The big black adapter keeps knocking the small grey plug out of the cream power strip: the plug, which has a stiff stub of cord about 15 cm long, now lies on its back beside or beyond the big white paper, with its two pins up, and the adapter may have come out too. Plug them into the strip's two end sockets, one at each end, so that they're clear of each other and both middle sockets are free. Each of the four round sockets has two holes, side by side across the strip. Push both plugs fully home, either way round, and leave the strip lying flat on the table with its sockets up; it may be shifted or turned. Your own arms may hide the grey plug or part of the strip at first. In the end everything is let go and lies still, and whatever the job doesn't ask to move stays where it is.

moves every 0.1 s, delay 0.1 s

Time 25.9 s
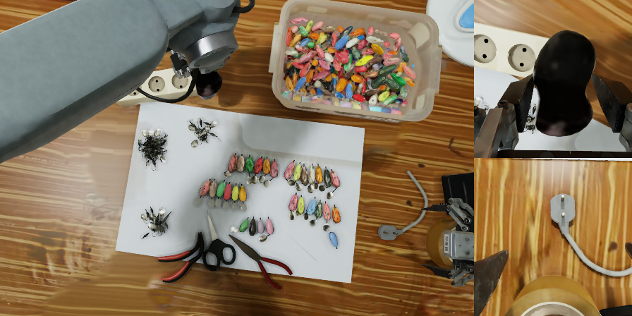C584 R594675227466594502503499600102e638530177 L490666308496599512592499539053e433555242

R496500501
hold
hold
hold
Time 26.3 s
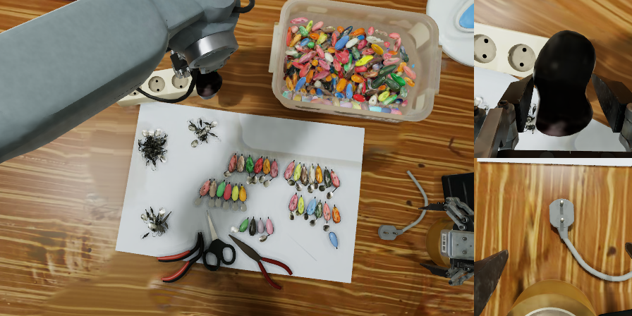C584 R593675228466594502503499600102e638530177 L490666308496599512592499539053e434555242

hold
L499504500
L499508499499500500490
L499510499
L500509499
L500507500
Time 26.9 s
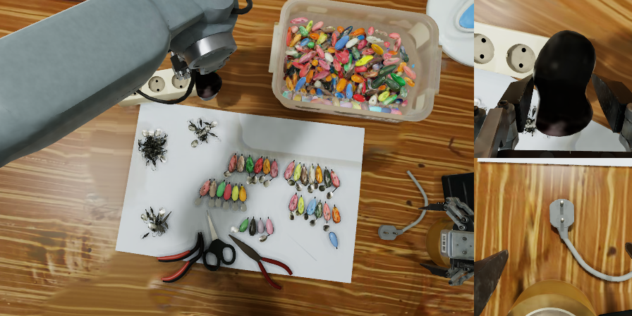C584 R593675228466594502503499600102e638530177 L490669308497599511592499539053e435556242

L500506500
L501505500
L500506499
L500506499
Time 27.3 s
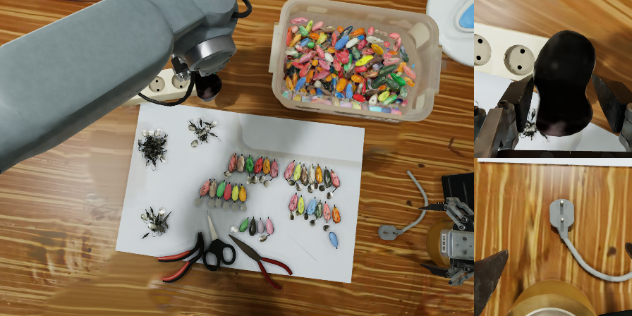C584 R593675228466594502503499600102e638530177 L490671308497599511592499539053e436556242

L500506499
L500506500
L500507499
L500507499
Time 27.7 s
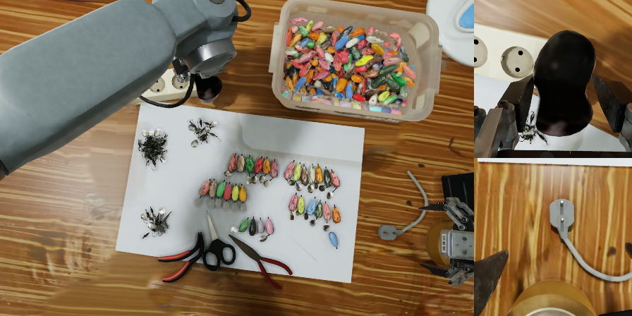C584 R593675228466594502503499600102e638530177 L490673308497599511592499539053e437557241

L500507499
L500507499
L500507499
L499507498
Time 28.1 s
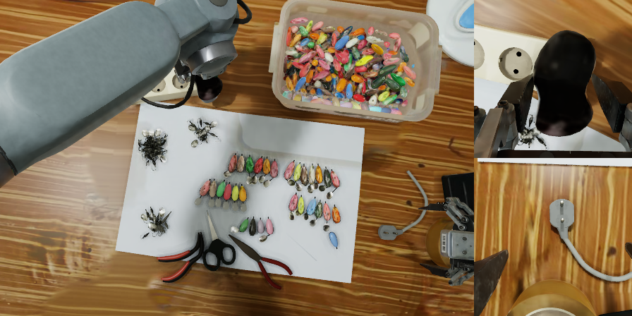C584 R593675228466594502503499600102e638530177 L490674308497599511592499539053e439557241

L499508497
L499507496
L498506496
L499503498
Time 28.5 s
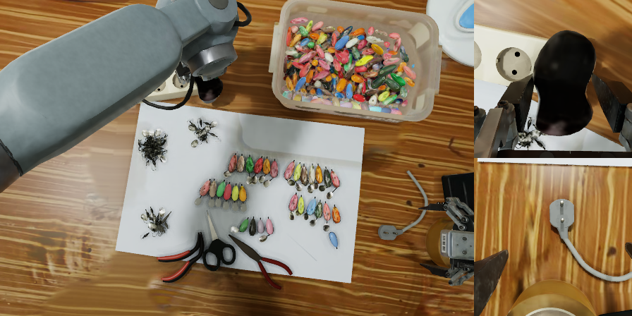C584 R593675228466594502503499600102e638530178 L491675308497599511592499539053e439558241

L499503498
L499503497
L499503497
L499503497
L499503498
R498508501499499500460 L499504498
R496515501499498500460 L499505497
R494517502500498500460 L499505497
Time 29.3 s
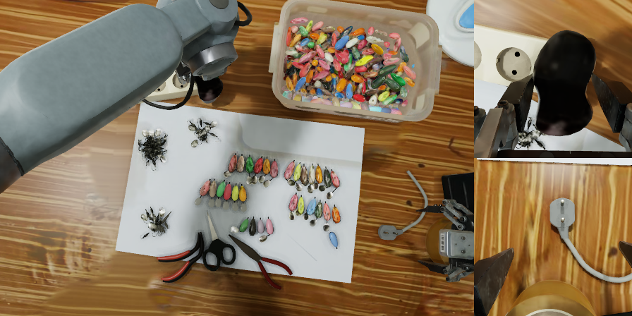C584 R592678228465594501501500600074e637532178 L491675308497599511592499539053e440558241

R498511500500499500461 L498505497
R499509501500500500473 L498505497
R500509501500500499484 L499505497
R498509501 L499506497
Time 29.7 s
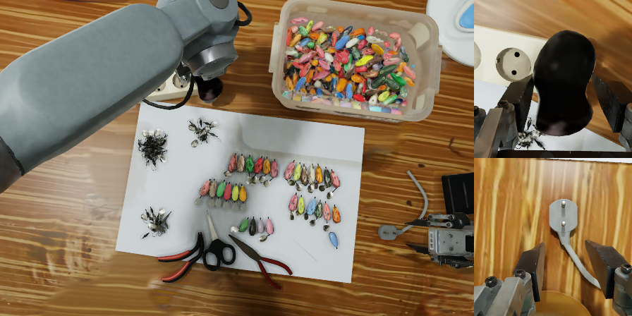C584 R591682228466594500499500600036e635536179 L491675308497599511592499539053e440558241

R499508501 L498506497
R499508501 L498506497
R499508501 L498506497
R499508501 L498506497
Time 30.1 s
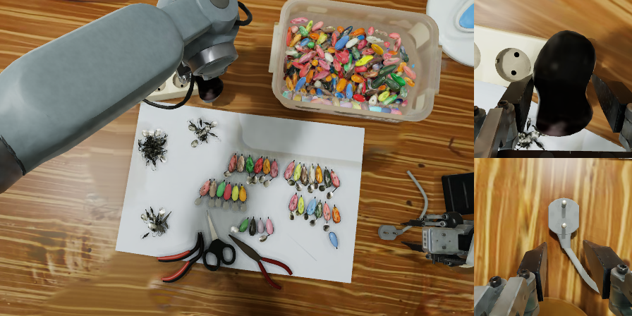C584 R591684228466594500499500600035e634539180 L491675308497599511592499539053e440558241

R500505501 L498506496
L498506496
L498506496
L498506496
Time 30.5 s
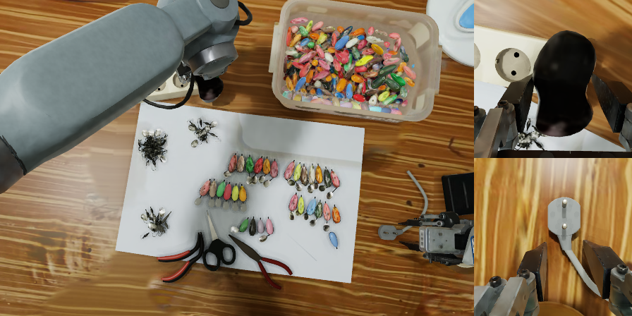C584 R591686228466594500500500600035e634540180 L491675309497599511592499539053e440558241

L498506496
L498506496
L498506496
L498506496
R500501500500500500466 L499502497499501501522
R499501500500500500466 L500499498499501501522
R499501500500500500477 L500499499499500501519
R500501499500500500490 L501499500500500500506
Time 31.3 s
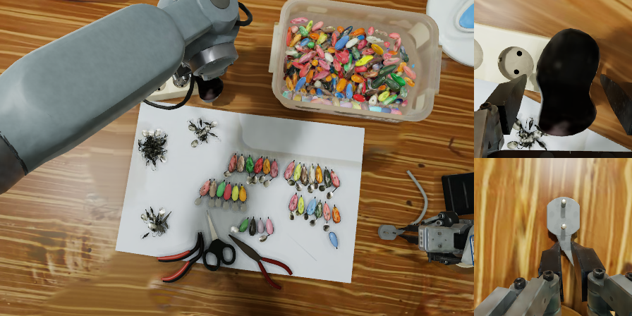C584 R591686228466594500500500600011e634540180 L490676308496599510592500539073e440557241

R500500499500500500490 L501490500
R500500499500500500490 L500483500
L502481502
L504484502
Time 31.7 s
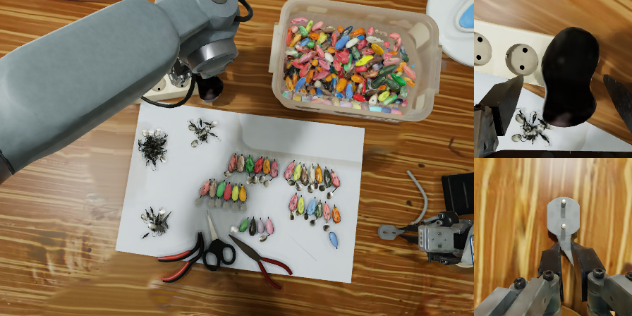C584 R591686228466594500500500600011e634540180 L490671308495599510592500539073e437556242

L503488501
L502490501
L501491501
L501491501
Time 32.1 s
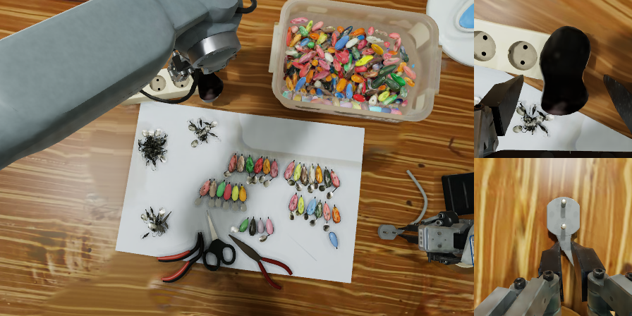C584 R591686228466594500500500600011e634540180 L491667307496599510592500539073e435555242

L501491501
L501492501
L501495501
L500497501
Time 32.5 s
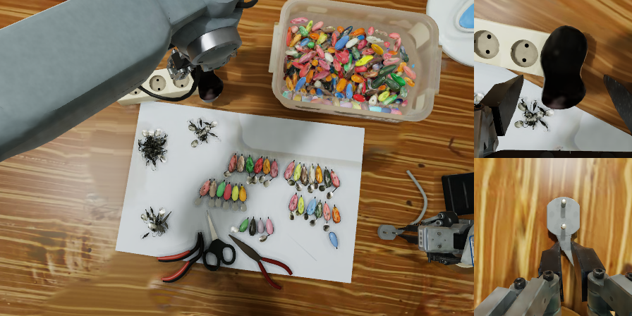C584 R591686228466594500500500600011e634540180 L491665307496599510592500539073e434554243

hold
hold
hold
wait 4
R500478500498501502490 L500479499505501494476
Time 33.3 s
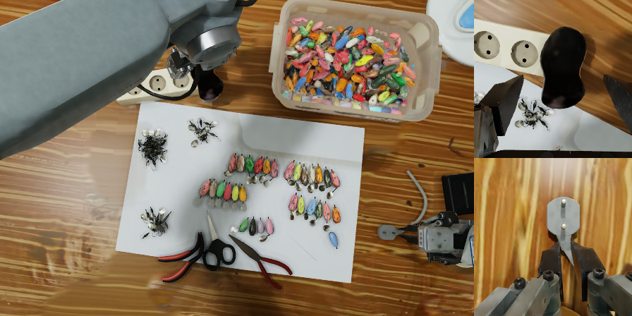C584 R591686228466594500500500600011e634539180 L491664307496599510592500539073e431554242

R500456500496502504490 L500458499510501489476
R497451506496503505490 L498462495511502488482
R490457510497503505490 L505475489510503488500
R488463509497502505490 L503486484508502489500e463504472
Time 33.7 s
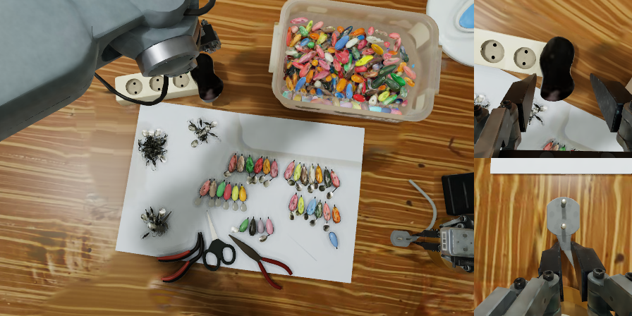C584 R590670227460592495503507600011e638531179 L489651307512596524591480537050e413552236

R481469511495502506490 L498491483508502490500e466505470
R473474514494503507490 L499492484508502490500
R468477515494504507490 L497495483508502490500
R466482515494504507490 L497495483508501490500
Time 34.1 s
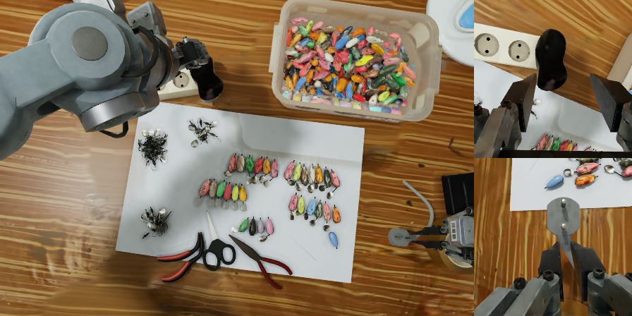C584 R582659229453587488507517598011e638529180 L487647302526590535587463531050e399552225

R463486516494504508490 L495496482508501491500
R463489516494504508490 L496496483508502491500
R465489516493504507490 L496496483508501490500
R465489516493504507490 L494496483508501490500
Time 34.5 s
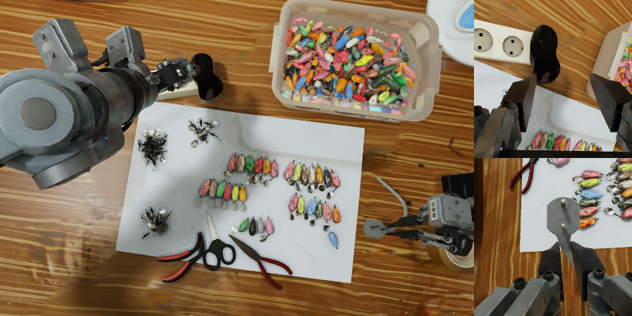C584 R568655233443580482510529595011e635535184 L485645298539580545581447525050e388550215

R464489517494504508490 L495497482507501491500
R465489516494504507490e487523509 L494497483507501491500
R465489515493504507490e486524509 L495496483508501490500
R464489515493504508490 L493497483508501491500
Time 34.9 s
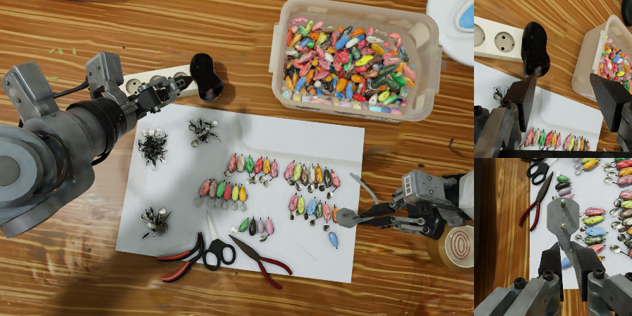C584 R556651237435573478511538592011e632542188 L483643293549570552574435518050e382549206

R465490514493505508490 L493498482508501491500
R465488516493505507490 L493498483508501491500
R465488514493504507490 L492500482507501491500
R464488515493504508490 L492500483507501491500e496502479
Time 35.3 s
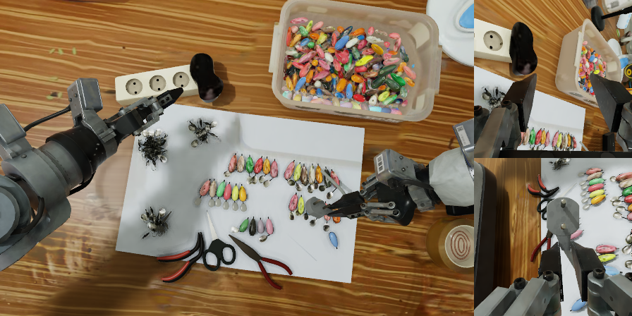C584 R540647242426561474512551585011e625551193 L480639287560553560562422507050e377547197

R465489515493504508490 L491500483507501492500e497504480
R466489515493504507490 L490500484507500492500
R465488515493505507490 L491499485508500491500
R464488515493505508490 L491500484508501491500
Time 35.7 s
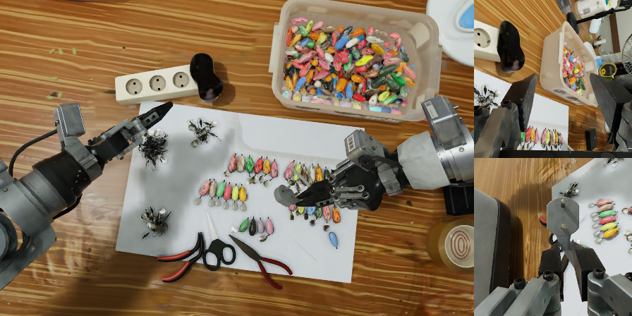C584 R526643246418550472511561578011e618558198 L478637282567536564550413497050e376548191

R465488514493504508490 L491500485507501492500
R465488515493504507490e481510516 L491500485507501491500
R465488515493504507490e481509516 L492498485508501491500
R466490513493504507490 L491501485508500492500
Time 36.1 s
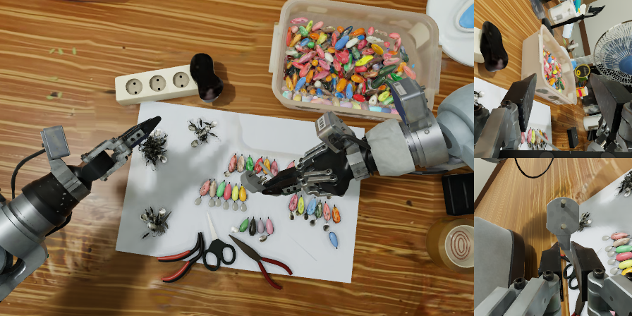C584 R513639251412538472508570571011e611563202 L475634276573519566537408485050e377551187

R465490512492504507490 L492500486508500491500
R465489513492504507490 L492500485508500491500
R465487514493504508490 L491500486507500492500
R465488514493505508490 L491500485507501491500
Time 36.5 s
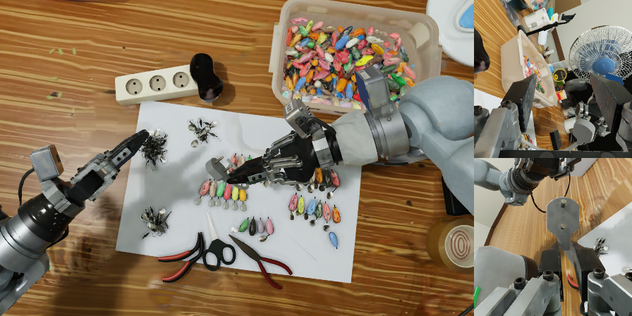C584 R499635255407526473504578562011e603568207 L472632271574501567524406474050e381557184

R466488514492505507490e478507513 L492498486508501491500
R468489512493504507490e480504514 L492501487507500492500
R480495508496502503490 L494502491504500495500
R483496507497502503490 L495503493503500496500
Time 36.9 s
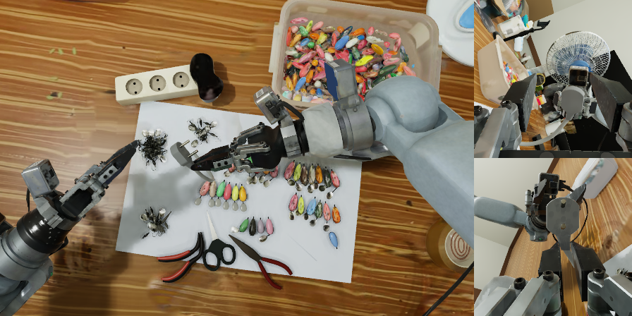C584 R487632259404515476500584554011e595571210 L470631267574485565512407465050e386563183

R484494508497502504490 L495499493504500496500
R482492508497502504490 L497501493503500496500
R486493508497502503490 L497501494502501497500e509509491
R489494508498502503490e494498509 L498501495502501497500e508509491
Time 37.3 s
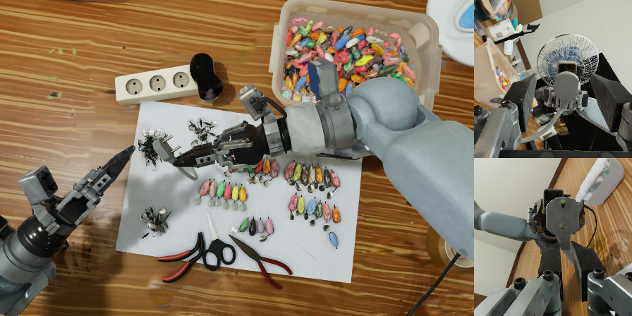C584 R482630261403510478497586550011e591573212 L469630264574478563506408461050e389566182

R490495507499501502490e495496510 L496500497502499498500
R492497504499500501490 L498501496501500498500
R491495504 L498500496501500498500
R491495504499501502490 L498500496501500498500
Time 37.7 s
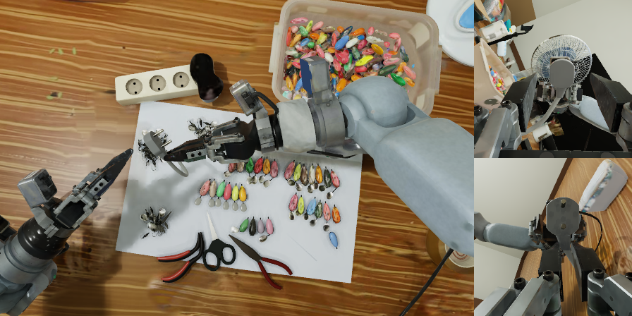C584 R479629262403507479496587548011e589573214 L467629263573474563504409458050e391569180

R492495505499501502490 L499500496501500498500
R495497505 L500501497e506505494
R497497504e500497505 L500502498e504504494
R498496504e501496505
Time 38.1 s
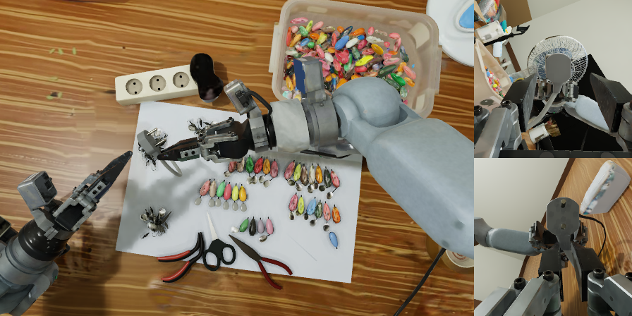C584 R477629263402506479495588547011e587573215 L467629263573472563502410457050e392570179

R499498502
R500498503 L501501499
R500497503
R500497503
R500498502
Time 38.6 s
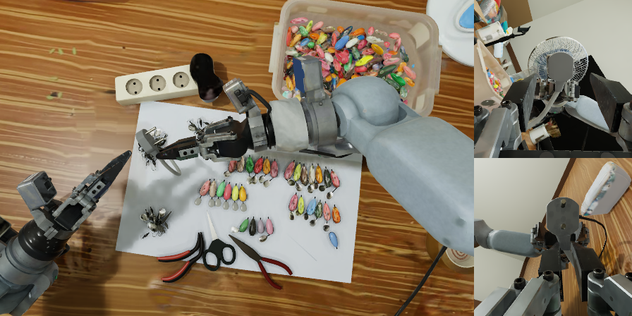C584 R477629263402506479495588547011e588572216 L467629263572472563502410457050e393570178

R500499502
hold
hold
hold
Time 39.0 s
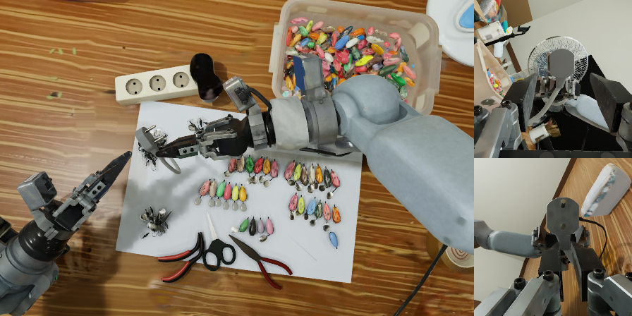C584 R477628263402505480495588548011e588572216 L467629263572472563502409458050e393570179

hold
L507498505
L512496510500501499500
L514494512
L508496508
L507497505e503503496
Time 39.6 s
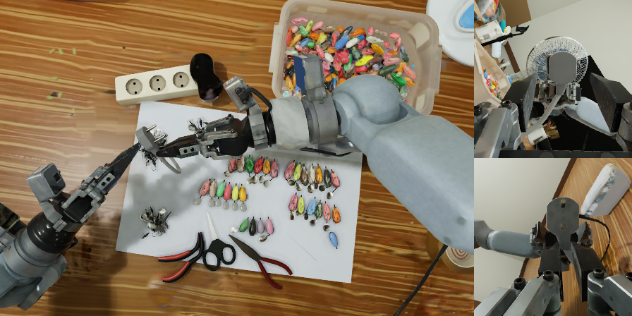C584 R477628263402505480495588548011e588572216 L471628266573471563501409458050e394571179

L507498505e504503495
L505496507
L505497506
L506497506
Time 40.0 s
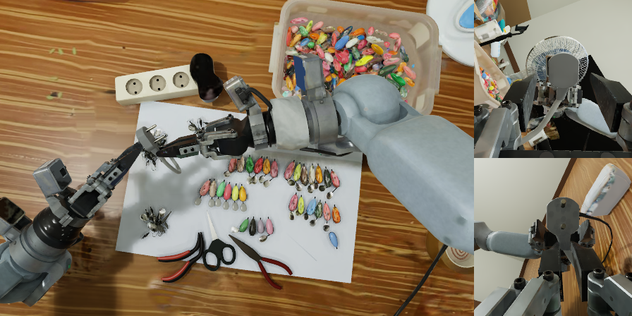C584 R477628263402505480495588548011e588572216 L473628267573472563501409458050e395572179

L506496507
L505496506500500499500
L503498503
L502499502
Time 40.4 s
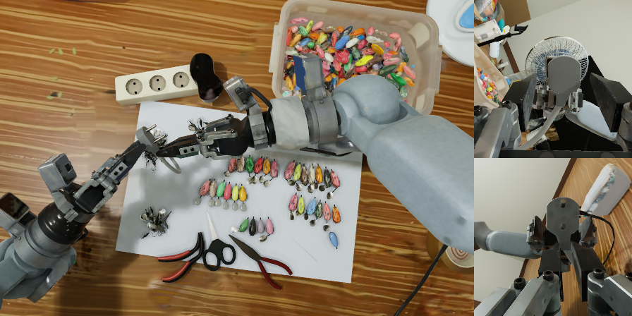C584 R477628263402505480495588548011e588572216 L475627269573471562500409458050e395572179

L500499502
hold
hold
hold
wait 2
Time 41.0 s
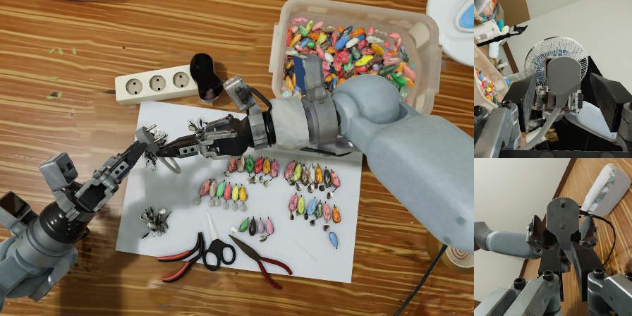C584 R477628263402505480495588548011e588572216 L475627269572471563500409458050e396572180

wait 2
L499500500500500500460
L498500500500500500460
L498500500500500500460
L499500500500500500472
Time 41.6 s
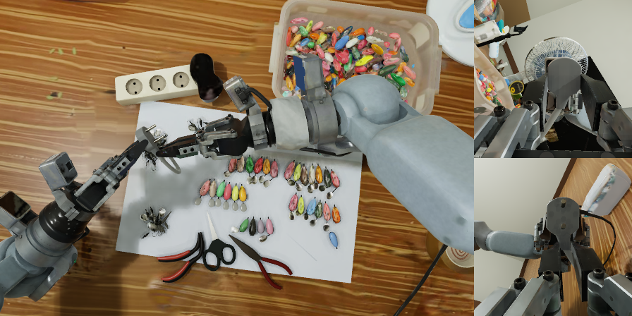C584 R477628263402505480495588548011e588572216 L475627269573471563500409458029e396572180

L499500500500500500472
L499500500500500500472
R500500500500500500530
R500500500500500500530
R500500500500500500525
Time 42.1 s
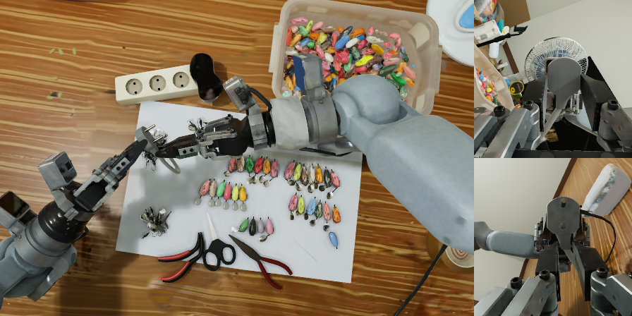C584 R477628263402505480495588548032e588572216 L475627269573471563500409458029e395572180

R500500500500500500508
hold
hold
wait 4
R509499502 L488507493497500504490
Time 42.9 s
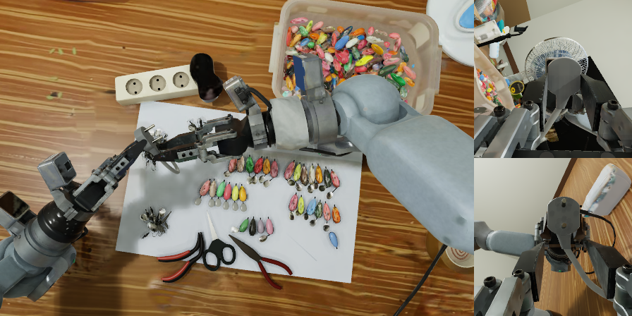C584 R477628263402505480495588548040e588572216 L475627269573471563500409458029e395572179

R519499505 L476514487495500508490
R517501505 L480512488496500507490
R518502505 L492509500494500509490
R520500504 L498508510491500514490
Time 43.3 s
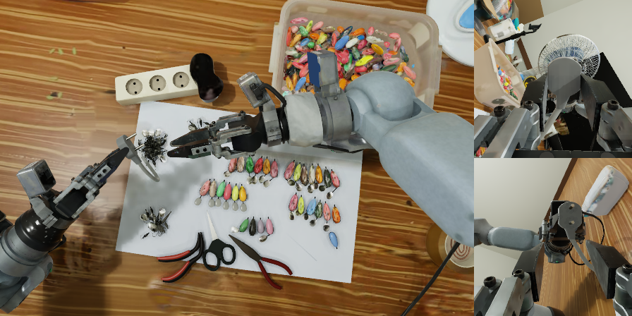C584 R482627264402504479494588548040e590571216 L468632267575484565511407465029e388565178

R526502507 L494506514490500516490
R527502507 L498502515490501515490e477473498
R516502504e508491506 L500503515490501515490e481475499
R507502502e505492506 L497502517491500515490
